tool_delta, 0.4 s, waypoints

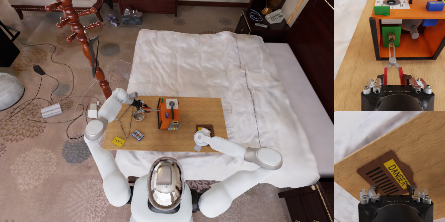R 306 1205 543, 25 86 43, -86 0 51, 69. L -131 1202 774, 60 79 10, 7 7 -100, 47. Camera 1411, 2 84 54, 100 -2 0

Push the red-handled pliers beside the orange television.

R500500500500500500501 L503498500501501501498
